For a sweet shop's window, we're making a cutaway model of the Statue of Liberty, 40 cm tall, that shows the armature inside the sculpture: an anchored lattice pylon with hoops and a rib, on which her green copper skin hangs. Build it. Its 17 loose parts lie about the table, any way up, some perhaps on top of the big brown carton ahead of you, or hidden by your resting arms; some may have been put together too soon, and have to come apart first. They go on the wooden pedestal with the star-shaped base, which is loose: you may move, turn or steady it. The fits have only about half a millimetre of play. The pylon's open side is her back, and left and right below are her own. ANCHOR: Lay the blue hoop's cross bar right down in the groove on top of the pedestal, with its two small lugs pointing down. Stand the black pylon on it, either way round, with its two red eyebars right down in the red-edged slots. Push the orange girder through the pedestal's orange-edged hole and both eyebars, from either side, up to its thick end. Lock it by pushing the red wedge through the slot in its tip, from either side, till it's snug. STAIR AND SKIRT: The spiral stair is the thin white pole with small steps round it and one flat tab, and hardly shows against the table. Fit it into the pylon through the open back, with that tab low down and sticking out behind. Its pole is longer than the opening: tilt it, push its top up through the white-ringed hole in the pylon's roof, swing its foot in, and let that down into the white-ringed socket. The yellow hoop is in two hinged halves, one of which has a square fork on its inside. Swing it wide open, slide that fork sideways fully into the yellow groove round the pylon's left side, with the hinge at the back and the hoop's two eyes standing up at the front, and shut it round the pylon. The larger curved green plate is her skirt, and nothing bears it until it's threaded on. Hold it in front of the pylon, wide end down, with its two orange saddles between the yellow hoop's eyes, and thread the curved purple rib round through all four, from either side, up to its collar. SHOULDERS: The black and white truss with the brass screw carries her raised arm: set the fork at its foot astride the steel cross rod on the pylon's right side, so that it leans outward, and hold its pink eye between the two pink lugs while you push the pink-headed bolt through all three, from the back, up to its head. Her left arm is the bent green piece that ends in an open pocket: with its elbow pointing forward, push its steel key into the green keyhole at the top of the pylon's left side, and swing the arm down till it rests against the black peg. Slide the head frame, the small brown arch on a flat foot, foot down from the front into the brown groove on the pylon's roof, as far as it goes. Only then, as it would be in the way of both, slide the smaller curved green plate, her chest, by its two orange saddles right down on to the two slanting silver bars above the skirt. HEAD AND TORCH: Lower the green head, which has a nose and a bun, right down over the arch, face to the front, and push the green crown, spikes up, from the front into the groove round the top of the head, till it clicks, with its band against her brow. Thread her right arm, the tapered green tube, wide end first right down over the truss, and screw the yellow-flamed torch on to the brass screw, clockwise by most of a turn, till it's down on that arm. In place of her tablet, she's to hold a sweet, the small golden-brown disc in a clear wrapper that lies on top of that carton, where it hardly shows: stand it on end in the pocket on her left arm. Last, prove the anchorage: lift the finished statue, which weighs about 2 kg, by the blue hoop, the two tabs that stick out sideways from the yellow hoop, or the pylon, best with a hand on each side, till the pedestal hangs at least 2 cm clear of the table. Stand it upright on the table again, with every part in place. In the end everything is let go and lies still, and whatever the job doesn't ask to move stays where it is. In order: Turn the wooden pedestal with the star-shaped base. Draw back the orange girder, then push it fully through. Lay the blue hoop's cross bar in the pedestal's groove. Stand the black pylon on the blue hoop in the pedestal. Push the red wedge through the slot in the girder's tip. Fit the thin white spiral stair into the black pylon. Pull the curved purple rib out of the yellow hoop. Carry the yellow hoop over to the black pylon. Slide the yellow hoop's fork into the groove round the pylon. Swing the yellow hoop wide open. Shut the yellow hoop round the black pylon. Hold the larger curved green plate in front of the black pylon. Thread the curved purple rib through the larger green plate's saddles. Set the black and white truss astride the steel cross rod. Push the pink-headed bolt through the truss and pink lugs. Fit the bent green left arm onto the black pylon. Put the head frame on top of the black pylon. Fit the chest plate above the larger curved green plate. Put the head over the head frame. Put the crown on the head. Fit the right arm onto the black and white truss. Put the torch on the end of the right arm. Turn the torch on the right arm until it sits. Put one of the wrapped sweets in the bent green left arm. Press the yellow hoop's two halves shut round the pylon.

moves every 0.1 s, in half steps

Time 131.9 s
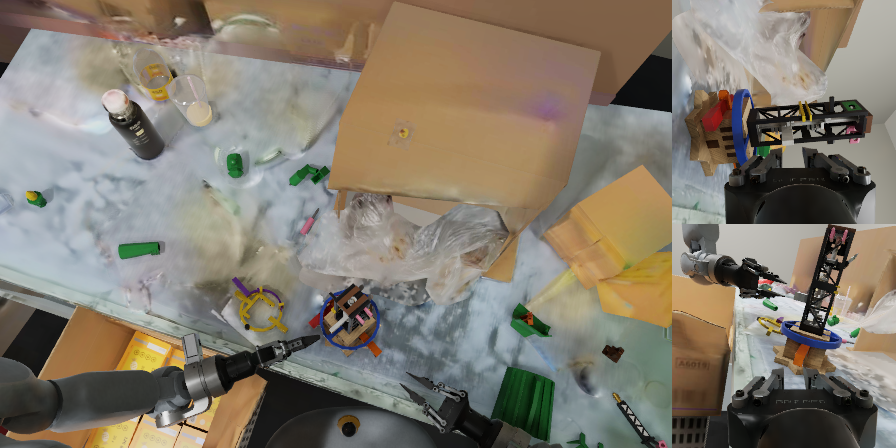C570 R535777266420519557552477582023e617705158 L493757285595500532503400491024e382677251

L485494511523526512500
L491492515525526512500
L493492513525528512500
L493492513523528512500
L491490513523528512500
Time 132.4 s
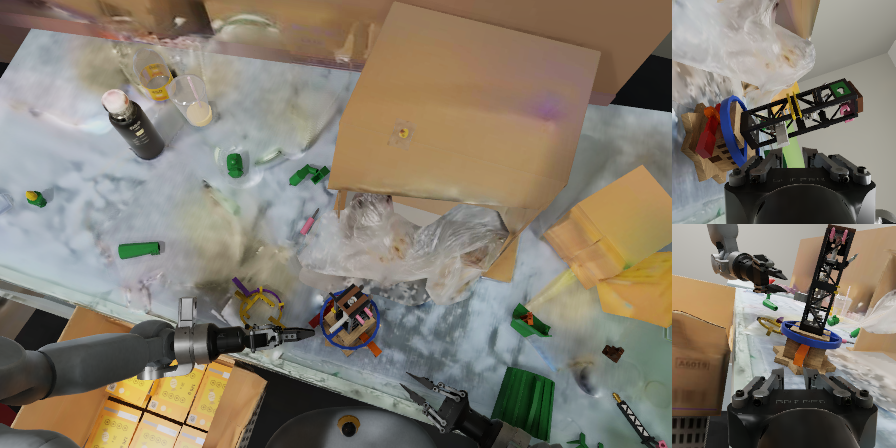C570 R535777266420519557552477582023e617705158 L491755287600506507508405468024e384670256

L493490511525528512500
L493492513525526510500
L493492513523526510500
L491492513523528512500
L493490513525528512500
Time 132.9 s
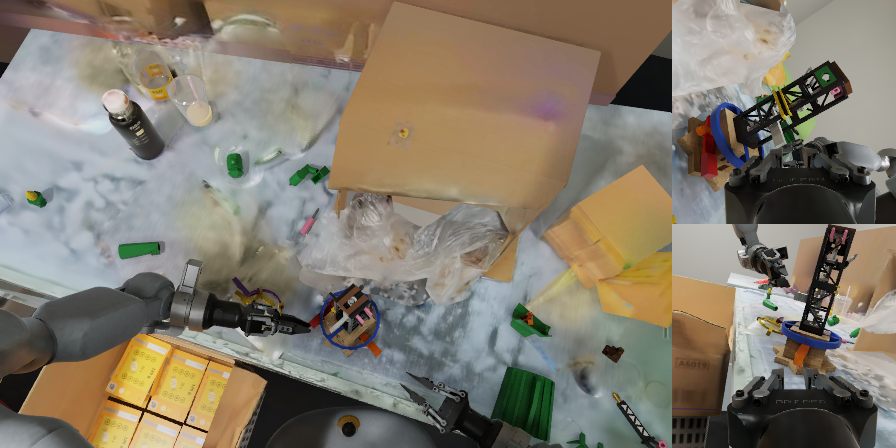C570 R535777266420519557552477582023e617705158 L489753288597517484506416447024e388664262

L493490513525528512500
L493492511525528510500
L493490513525528510500
L491494515525528512500
L489494517525528510500
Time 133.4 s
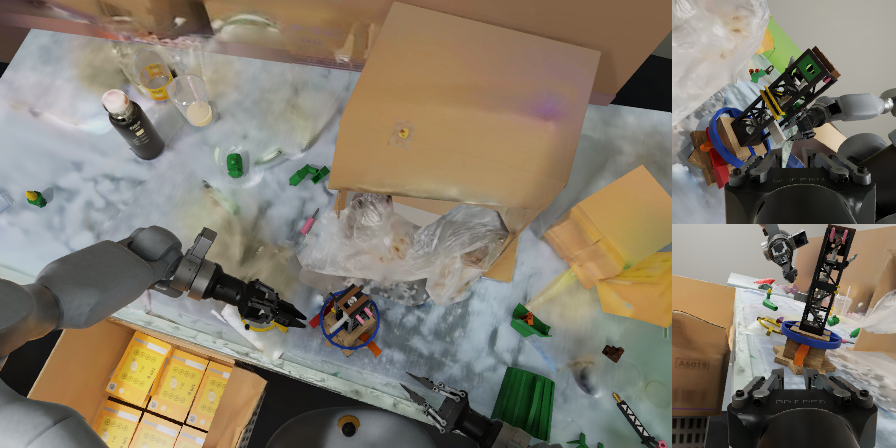C570 R535777266420519557552477582023e617705158 L487751290588533465497430429024e393656269

L481502519523528510500
L476508524523526512500
L470514530525526512500
L464516531525528510500
L458522535525528510500
